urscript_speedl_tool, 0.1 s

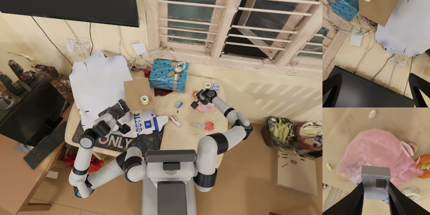R 286 1180 679, 21 96 18, -62 -1 78, 31. L -238 798 430, -3 63 77, -84 40 -36, 89. Camera 1267, -2 88 47, 100 2 0

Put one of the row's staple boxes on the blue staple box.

speedl(in_tool([0.100, 0.101, -0.031, -0.02, 0.01, -0.03]), a=5) # right
rq_move(196) # right
speedl(in_tool([0.000, 0.000, 0.000, 0.00, 0.00, 0.00]), a=5) # left
rq_move(2) # left
